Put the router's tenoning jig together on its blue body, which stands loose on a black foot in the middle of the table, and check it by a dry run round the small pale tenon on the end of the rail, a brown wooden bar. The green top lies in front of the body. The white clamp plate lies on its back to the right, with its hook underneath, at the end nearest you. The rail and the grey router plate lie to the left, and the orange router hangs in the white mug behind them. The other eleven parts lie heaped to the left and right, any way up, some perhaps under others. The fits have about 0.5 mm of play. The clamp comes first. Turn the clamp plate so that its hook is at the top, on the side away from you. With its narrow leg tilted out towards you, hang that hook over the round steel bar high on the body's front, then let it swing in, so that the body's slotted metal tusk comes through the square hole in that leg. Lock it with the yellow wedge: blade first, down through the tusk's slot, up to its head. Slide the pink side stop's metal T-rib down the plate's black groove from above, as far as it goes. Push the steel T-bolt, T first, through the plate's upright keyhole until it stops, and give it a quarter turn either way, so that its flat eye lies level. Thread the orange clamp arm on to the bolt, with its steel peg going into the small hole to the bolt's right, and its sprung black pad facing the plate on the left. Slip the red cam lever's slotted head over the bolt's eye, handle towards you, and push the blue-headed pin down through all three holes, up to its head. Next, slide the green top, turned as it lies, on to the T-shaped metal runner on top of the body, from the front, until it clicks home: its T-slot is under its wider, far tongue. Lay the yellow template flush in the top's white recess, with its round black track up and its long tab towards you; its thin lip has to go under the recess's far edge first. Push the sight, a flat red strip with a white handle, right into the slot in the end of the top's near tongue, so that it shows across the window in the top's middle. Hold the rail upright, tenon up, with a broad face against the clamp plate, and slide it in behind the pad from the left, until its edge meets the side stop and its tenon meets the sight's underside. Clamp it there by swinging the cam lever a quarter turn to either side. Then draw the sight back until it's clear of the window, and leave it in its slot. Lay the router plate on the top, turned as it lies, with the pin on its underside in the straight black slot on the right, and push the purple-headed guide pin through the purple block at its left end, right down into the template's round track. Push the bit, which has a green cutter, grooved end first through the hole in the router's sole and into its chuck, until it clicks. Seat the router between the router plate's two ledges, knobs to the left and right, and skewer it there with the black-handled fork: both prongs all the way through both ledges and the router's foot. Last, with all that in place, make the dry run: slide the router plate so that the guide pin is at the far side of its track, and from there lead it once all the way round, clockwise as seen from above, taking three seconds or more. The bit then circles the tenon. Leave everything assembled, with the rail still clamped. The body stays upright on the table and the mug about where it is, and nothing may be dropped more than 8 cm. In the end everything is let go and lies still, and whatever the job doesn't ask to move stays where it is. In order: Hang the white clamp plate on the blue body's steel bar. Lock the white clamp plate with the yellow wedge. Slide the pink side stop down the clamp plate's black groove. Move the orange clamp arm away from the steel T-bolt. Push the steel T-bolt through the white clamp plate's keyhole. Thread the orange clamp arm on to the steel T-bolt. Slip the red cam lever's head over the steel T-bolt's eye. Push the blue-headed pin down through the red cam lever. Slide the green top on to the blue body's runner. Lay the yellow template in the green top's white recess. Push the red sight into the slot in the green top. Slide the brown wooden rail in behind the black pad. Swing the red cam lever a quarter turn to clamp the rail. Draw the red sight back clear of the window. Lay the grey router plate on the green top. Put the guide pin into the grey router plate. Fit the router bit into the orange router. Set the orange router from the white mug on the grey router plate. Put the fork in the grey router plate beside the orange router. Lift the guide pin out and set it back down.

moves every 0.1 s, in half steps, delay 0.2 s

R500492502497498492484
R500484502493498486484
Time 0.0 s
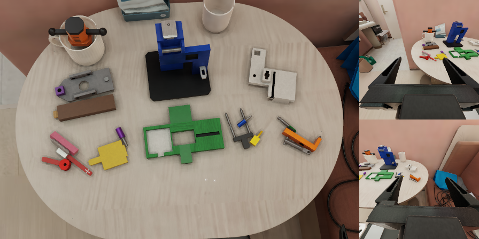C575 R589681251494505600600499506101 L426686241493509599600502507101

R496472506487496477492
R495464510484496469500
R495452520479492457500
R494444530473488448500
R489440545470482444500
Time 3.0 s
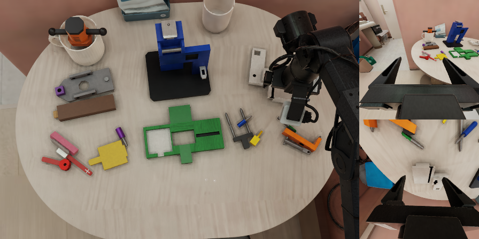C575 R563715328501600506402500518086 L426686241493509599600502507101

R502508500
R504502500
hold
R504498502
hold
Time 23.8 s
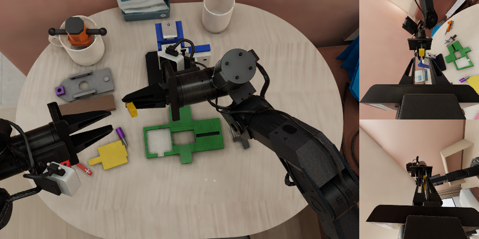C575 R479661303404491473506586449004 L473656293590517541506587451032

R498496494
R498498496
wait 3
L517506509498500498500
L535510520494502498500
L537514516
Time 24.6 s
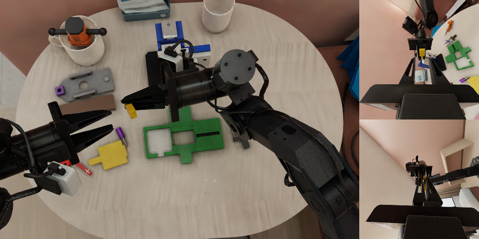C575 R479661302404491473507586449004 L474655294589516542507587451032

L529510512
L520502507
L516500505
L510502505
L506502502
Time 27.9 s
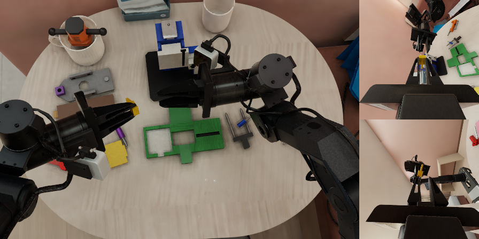C575 R498665306401493486496597477018 L483660300586519548512584446015

R582524499563536494500 L542548537483458491490
R582522499561536490500 L550558537483456485490
R582524501561536486500 L552560539483454479490
R582524501561534480500 L553562542486452473490
R584524499562532476500 L557560544490450469490
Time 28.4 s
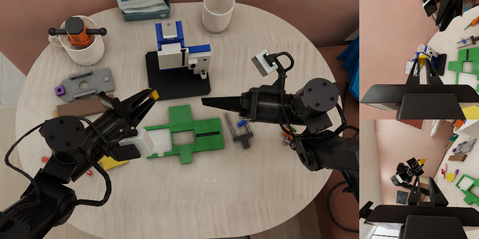C575 R517672307401499515504593536018 L492671311563518576544572446015

R584524499558530470500 L559562544492450463490
R582528501556530468500 L561560546497452460490
R580524501553528463500 L559558546501454456490
R580526499551526459500 L557556546503454452490
R576520499547522459500 L555556544503458452490
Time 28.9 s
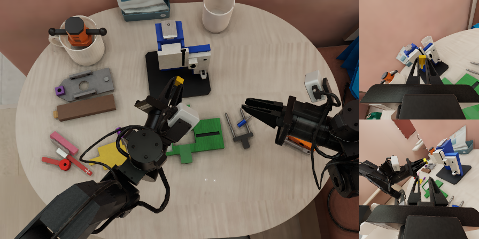C575 R537679308409509541540553575018 L503686324524509597586545474015

R572522499543520461500 L555552542505460452490
R558518500532514468500 L546544537509466458490
R544514499522510475500 L540538531508472464490
R532508502515508481500 L522528528506480476490
R524506502511506487500 L514520525505490486490
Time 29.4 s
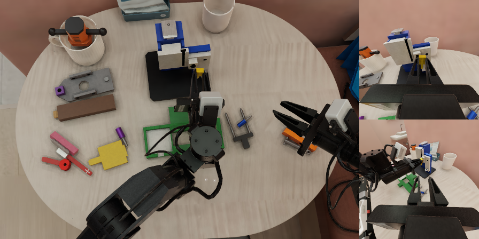C575 R553684308421519558560507580018 L513699333490502600599507509015

R512502501504504494500 L505514520503496492490
R506502500 L501510516
L497510514
L495508512
L497504508
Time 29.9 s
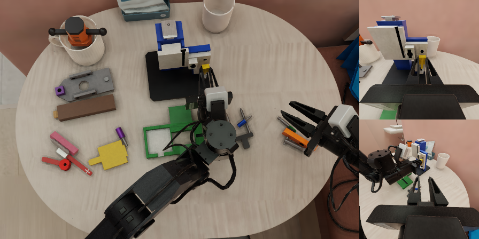C575 R555685308423520561562500578018 L516703337486501599599501514015

L500500504
L500498504
hold
hold
hold
hold
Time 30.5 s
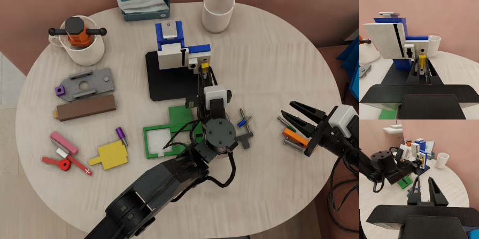C575 R556685308423520561562500578018 L515703338486501599599501514015

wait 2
L504500498499502512490
L510502497498502524490
L510504497498502526490
L510504497500502526490
L512502497500502528490
L512504497498502526490
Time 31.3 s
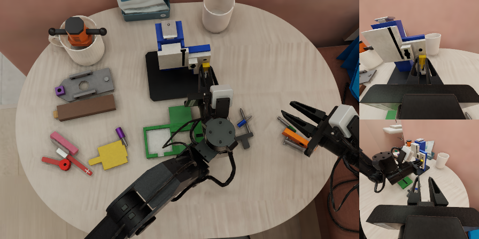C575 R556685308424520561563500578018 L516704338487500599597519513015

L512504497498502526490
L512504497498502528490
L508504497499502514490
L504504498
L502504498
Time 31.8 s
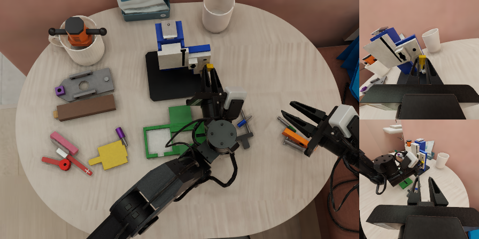C575 R556685308424520561563500578018 L518706338488499599591541511015

L502506498
L504508498
L506506496
L498502498503500486490
L492500497504500472490
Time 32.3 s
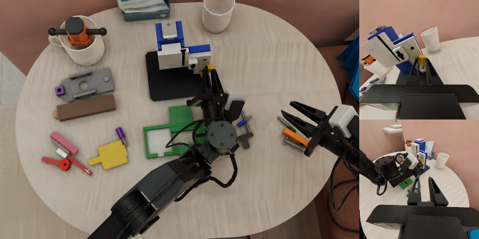C575 R556685308424520561563500578018 L518707338488499599591540511015

L490500497504500468490
L492502495504500470490
L492504495504502472490
L492506497504502474490
L492512497501500478490
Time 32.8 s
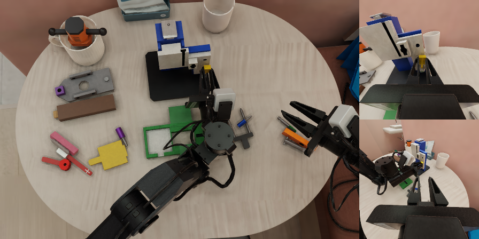C575 R556685308424520561563500578018 L516707338488498599598513512015

L494514498501500482490
L498512500501500490490
L500516500
L502520500
L502522500
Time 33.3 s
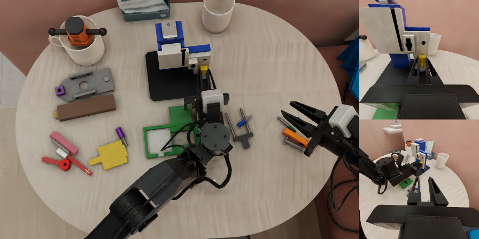C575 R556685308424520561563500578018 L515709338488498599599499512015

L500516498
L500506498
L502504498
L502502498
L500504498
